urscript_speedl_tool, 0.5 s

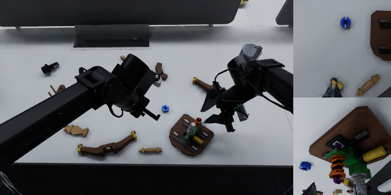R 176 614 319, -49 87 -3, 7 0 -100, 42. L -33 549 320, 26 91 33, 78 1 -63, 0. Camera 707, -2 84 54, 100 3 0

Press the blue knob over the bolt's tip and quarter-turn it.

speedl(in_tool([-0.098, -0.076, -0.026, -0.01, 0.19, 0.04]), a=5) # right
rq_move(128) # right
speedl(in_tool([0.000, 0.000, 0.000, 0.00, 0.00, 0.00]), a=5) # left
rq_move(255) # left
